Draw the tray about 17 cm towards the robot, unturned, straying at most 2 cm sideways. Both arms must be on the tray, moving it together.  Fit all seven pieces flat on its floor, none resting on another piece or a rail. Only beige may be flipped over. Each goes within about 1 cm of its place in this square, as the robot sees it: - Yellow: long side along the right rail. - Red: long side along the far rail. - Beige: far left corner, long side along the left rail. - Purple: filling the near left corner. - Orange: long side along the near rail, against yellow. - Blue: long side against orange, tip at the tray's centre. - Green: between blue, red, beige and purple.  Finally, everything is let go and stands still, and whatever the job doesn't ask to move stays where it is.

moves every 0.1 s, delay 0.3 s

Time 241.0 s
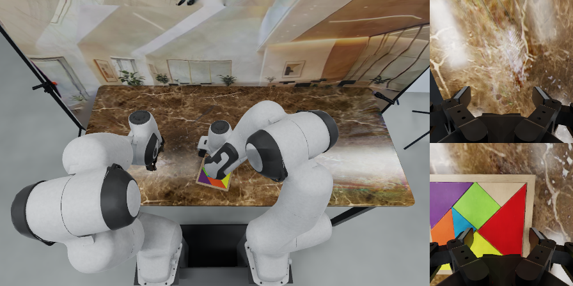C561 R507784376500600499525501597077e545629321 L441760370500600500526500597085e439621282

R501460498500500500505
R500462497
R500473498
R501480498
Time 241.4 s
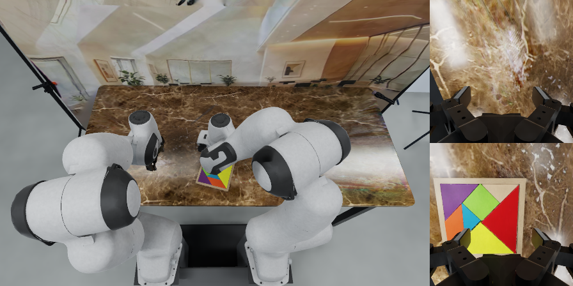C561 R507771376500600500526500597085e547624309 L441760370500600500526500597085e439621282

R500491499
R499496499
hold
hold
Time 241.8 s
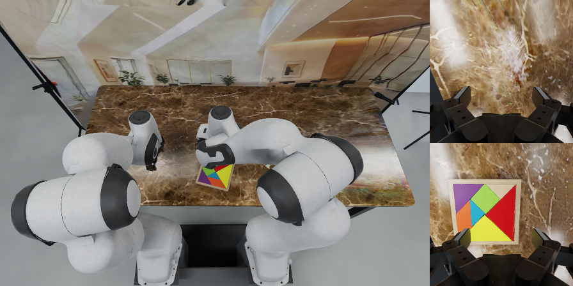C561 R507760376500600500526500597085e548622297 L441760370500600500526500597085e439621282

hold
hold
hold
hold
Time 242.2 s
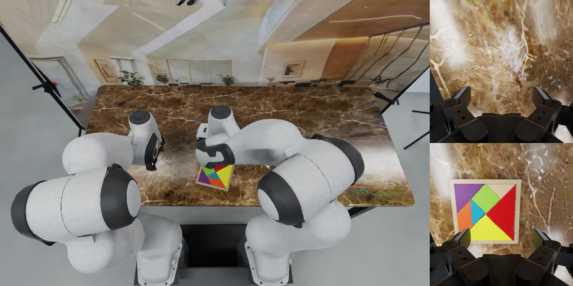C561 R507760375500600500525500597085e548621296 L441760370500600500526500597085e439621282

hold
hold
hold
hold
